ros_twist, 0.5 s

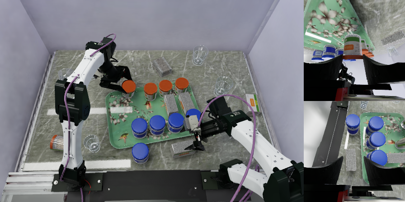R 137 -129 126, -11 85 -51, 99 16 6, 72. L 407 117 122, -1 -32 -95, 92 -37 12, 66. Camera -180 23 962, 51 -2 -86, -2 -100 2

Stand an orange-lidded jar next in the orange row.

right_twist: {linear: {x: -0.005, y: -0.013, z: -0.020}, angular: {x: -0.04, y: 0.04, z: 0.04}}
right_gripper: {position: 0.071}
left_twist: {linear: {x: 0.003, y: -0.021, z: -0.050}, angular: {x: -0.08, y: 0.23, z: 0.16}}
left_gripper: {position: 0.025}
